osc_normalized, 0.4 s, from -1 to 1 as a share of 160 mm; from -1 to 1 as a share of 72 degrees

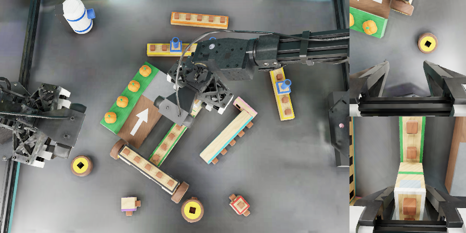R 63 -41 45, -10 3 -99, 54 84 -3, 31. L -54 237 155, -5 -20 -98, -97 23 0, 50. Camera -167 -22 774, 25 5 -97, 3 -100 -4

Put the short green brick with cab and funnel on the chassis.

[0.032, 0.048, 0.130, 0.042, -0.008, -0.006, 1.00, 0.000, 0.000, 0.000, 0.000, 0.000, 0.000, -0.65]
